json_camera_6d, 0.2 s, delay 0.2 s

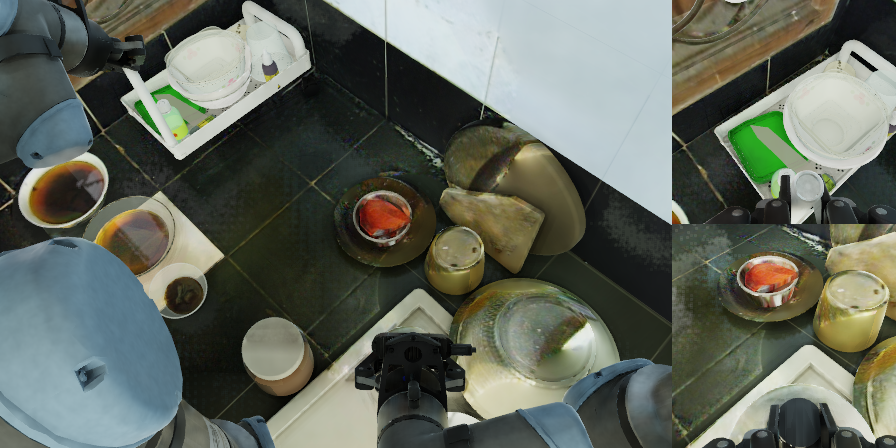R 98 170 792, 9 -26 96, 100 0 -9, 30. L -313 -239 867, 13 -10 99, 98 -15 -14, 19. Camera 887, -9 -49 -87
{"right": {"position": [0.098, 0.170, 0.792], "rotation": [-0.021, -0.966, -0.256, 0.996, 0.002, -0.090], "gripper": 0.030}, "left": {"position": [-0.313, -0.239, 0.867], "rotation": [-0.157, -0.985, -0.074, 0.979, -0.146, -0.143], "gripper": 0.019}}

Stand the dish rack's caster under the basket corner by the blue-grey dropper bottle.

{"right": {"position": [0.086, 0.150, 0.780], "rotation": [0.118, -0.967, -0.227, 0.990, 0.132, -0.049], "gripper": 0.000}, "left": {"position": [-0.313, -0.240, 0.867], "rotation": [-0.157, -0.985, -0.074, 0.979, -0.146, -0.144], "gripper": 0.000}}
